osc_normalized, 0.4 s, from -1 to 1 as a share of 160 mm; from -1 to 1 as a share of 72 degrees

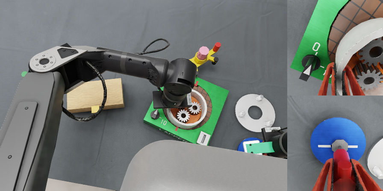R 265 -273 94, -1 0 -100, 98 20 -1, 22. L 360 20 90, -1 -1 -100, 18 -98 0, 7. Camera 160 73 787, 31 4 -95, 13 -99 0

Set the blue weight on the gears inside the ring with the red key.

[0.000, 0.004, -0.002, 0.000, 0.000, 0.000, 0.84, 0.000, 0.000, 0.000, 0.000, 0.000, 0.000, 1.00]
